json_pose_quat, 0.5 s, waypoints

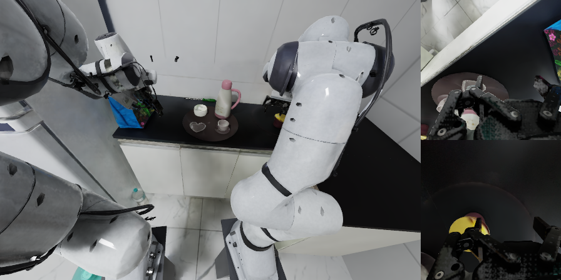R 588 -509 109, 0 0 -100, 43 90 0, 88. L 532 171 171, 22 -22 -95, 71 71 0, 88. Camera -114 8 611, 69 -14 -71, -13 -99 7
{"right": {"position": [0.588, -0.509, 0.109], "rotation": [0.001, 0.219, 0.976, -0.001], "gripper": 0.088}, "left": {"position": [0.532, 0.171, 0.171], "rotation": [0.144, 0.378, 0.912, -0.061], "gripper": 0.088}}

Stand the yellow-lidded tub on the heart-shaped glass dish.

{"right": {"position": [0.594, -0.598, 0.120], "rotation": [0.000, 0.218, 0.976, 0.000]}}
